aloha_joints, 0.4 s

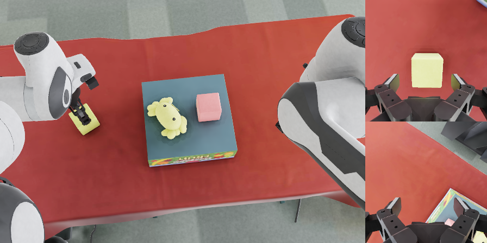R joints 12 -20 -15 -143 -6 124 106, 426 -274 257, 0 0 -100, -50 86 0, 85. L joints 21 23 -19 -118 11 139 11, 590 276 92, -1 -1 -100, -87 -49 1, 85. Camera 149 30 1001, 38 -5 -93, -13 -99 0
[0.362, 0.409, -0.330, -2.056, 0.184, 2.432, 0.197, 1.00, 0.210, -0.346, -0.268, -2.495, -0.107, 2.156, 1.852, 1.00]

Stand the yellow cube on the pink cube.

[0.348, 0.454, -0.314, -2.058, 0.218, 2.474, 0.176, 1.00, 0.210, -0.346, -0.268, -2.495, -0.107, 2.156, 1.852, 1.00]
